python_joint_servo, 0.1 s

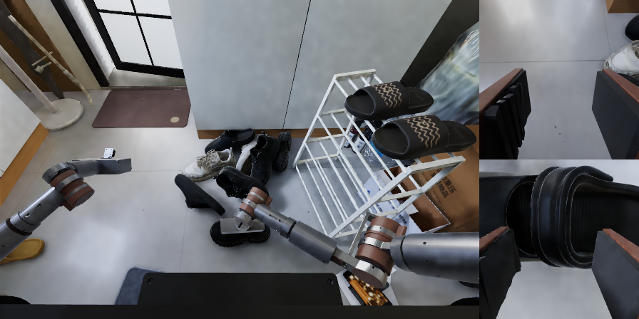R joints -69 105 51 -55 -9 70 52, 463 -5 118, 25 2 -97, 7 -100 0, 44. L joints -82 -67 112 -120 8 72 -45, 633 437 316, 65 0 -76, 0 -100 0, 37. Torso joints 54. Base. Camera 153 -1 990, 59 0 -81, 0 -100 0
right.servo_j([-1.204, 1.837, 0.887, -0.963, -0.151, 1.224, 0.915])
right.gripper.move(0.044)
left.servo_j([-1.436, -1.175, 1.961, -2.094, 0.144, 1.256, -0.780])
left.gripper.move(0.037)
torso.move(0.054)
base.move(0.000, 0.000, 0.000)

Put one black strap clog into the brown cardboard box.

right.servo_j([-1.178, 1.856, 0.910, -0.857, -0.157, 1.146, 0.908])
left.gripper.move(0.036)
